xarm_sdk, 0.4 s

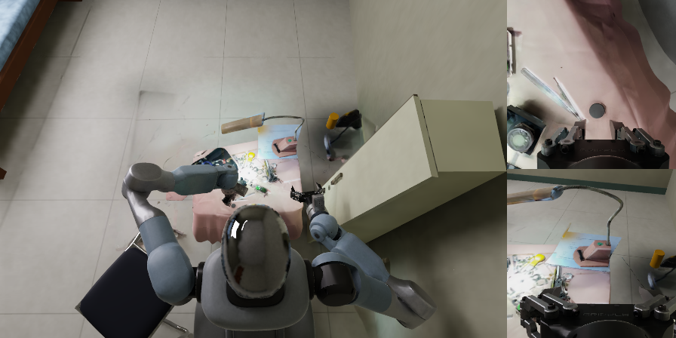R 437 -231 228, 83 7 -55, 11 -99 5, 104. L 430 101 33, 1 0 -100, -88 48 0, 33. Camera -95 11 1386, 47 -2 -88, -2 -100 1
right.set_servo_cartesian([437.0, -231.0, 228.1, 175.2, -56.7, 10.6])
right.set_gripper_position(850)
left.set_servo_cartesian([430.1, 101.2, 33.2, -179.8, 0.3, -118.9])
left.set_gripper_position(272)

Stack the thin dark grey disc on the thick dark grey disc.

left.set_servo_cartesian([427.4, 94.4, 27.3, -179.7, 0.1, -118.9])
left.set_gripper_position(278)
